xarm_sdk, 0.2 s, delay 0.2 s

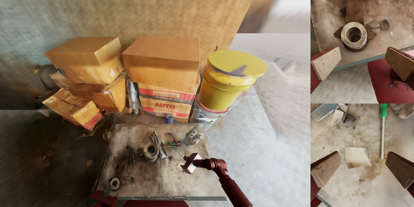R 432 -236 77, 24 23 -94, 70 -71 1, 74. L 249 292 97, 39 -11 -91, -28 -96 0, 74. Base. Camera 228 -1 1014, 66 0 -75, -1 -100 0
right.set_servo_cartesian([431.6, -235.9, 77.2, 179.7, -19.7, 44.7])
right.set_gripper_position(850)
left.set_servo_cartesian([248.7, 291.6, 96.8, -179.8, -24.2, -16.5])
left.set_gripper_position(850)
base.move(0.0, 0.0, 0.0)

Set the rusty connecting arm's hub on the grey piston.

right.set_servo_cartesian([431.7, -235.9, 77.3, 179.7, -19.7, 44.7])
base.move(19.7, 0.1, -0.1)
